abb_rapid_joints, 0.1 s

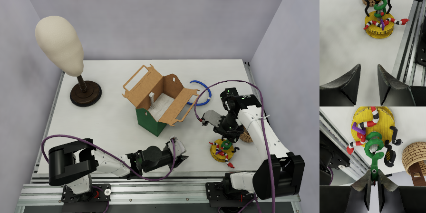R joints 6 75 64 -80 0 -57, 184 -311 142, -2 0 -100, 90 -43 -2, 10. L joints -75 94 32 50 -7 -1, 136 -113 109, 37 -90 -21, -93 -38 -1, 30. Camera -154 3 952, 53 -1 -85, -1 -100 1
T_ROB_R: MoveAbsJ [6.4,75.3,63.5,-79.8,-0.5,-57.3], vmax, fine, tool0;
T_ROB_R: g_MoveTo 10.4;
T_ROB_L: MoveAbsJ [-74.8,94.0,32.2,49.7,-6.9,-1.1], vmax, fine, tool0;
T_ROB_L: g_MoveTo 29.9;

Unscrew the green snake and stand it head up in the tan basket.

T_ROB_R: MoveAbsJ [7.8,72.3,61.9,-80.3,0.2,-84.8], vmax, fine, tool0;
T_ROB_R: g_MoveTo 0.0;
T_ROB_L: g_MoveTo 30.2;
